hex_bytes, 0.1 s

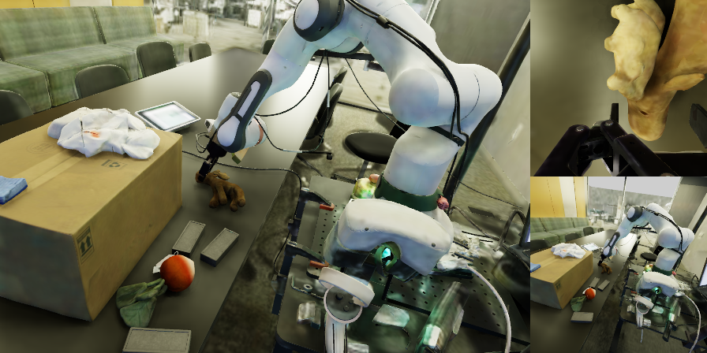R -134 634 995, -32 95 5, -20 -1 -98, 66. Camera 678, 8 52 85, 99 -15 0

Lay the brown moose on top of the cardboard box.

7FD7FF81F800800800462
